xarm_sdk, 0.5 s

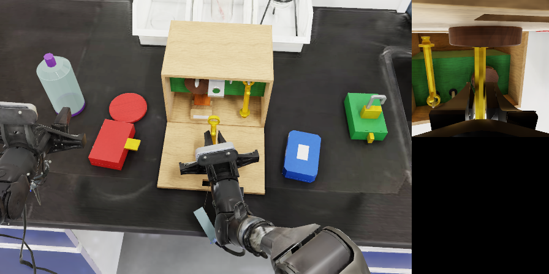R 522 2 81, 97 25 -7, -25 97 0, 11. L 461 305 218, 96 0 -29, 1 100 1, 42. Camera 17 -17 816, 56 4 -82, 7 -100 0
right.set_servo_cartesian([522.4, 2.1, 81.3, 178.6, 86.0, -167.1])
right.set_gripper_position(109)
left.set_servo_cartesian([460.8, 305.2, 217.7, 178.0, 73.0, 177.6])
left.set_gripper_position(407)

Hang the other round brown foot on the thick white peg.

right.set_servo_cartesian([522.9, -6.7, 111.5, 152.0, 80.1, -194.2])
right.set_gripper_position(0)
left.set_servo_cartesian([460.9, 305.2, 217.9, 177.7, 73.0, 177.4])
left.set_gripper_position(403)
